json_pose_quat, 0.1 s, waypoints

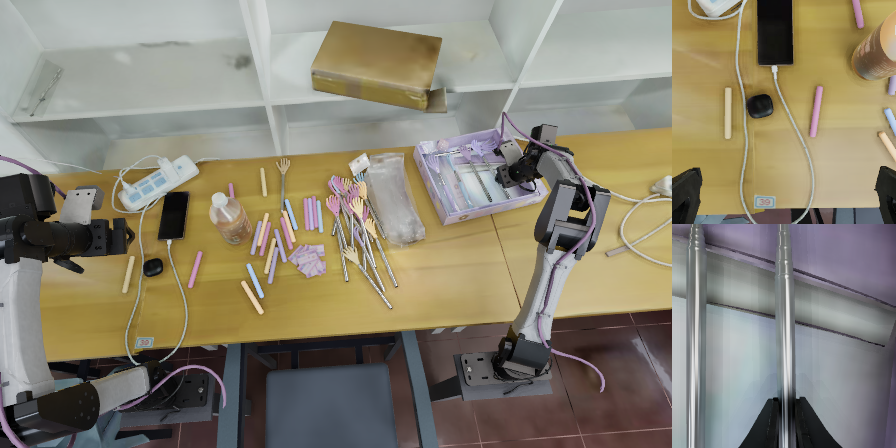R 535 -542 32, 41 12 -91, 27 -96 -1, 8. L 274 440 313, 46 0 -89, -1 -100 0, 90. Camera -85 -15 974, 47 -1 -88, -7 -100 -2
{"right": {"position": [0.535, -0.542, 0.032], "rotation": [0.033, -0.967, -0.134, -0.215], "gripper": 0.008}, "left": {"position": [0.274, 0.440, 0.313], "rotation": [0.000, -0.972, 0.005, -0.236], "gripper": 0.090}}

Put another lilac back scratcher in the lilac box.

{"right": {"position": [0.539, -0.536, 0.030], "rotation": [0.040, -0.963, -0.146, -0.223], "gripper": 0.000}}
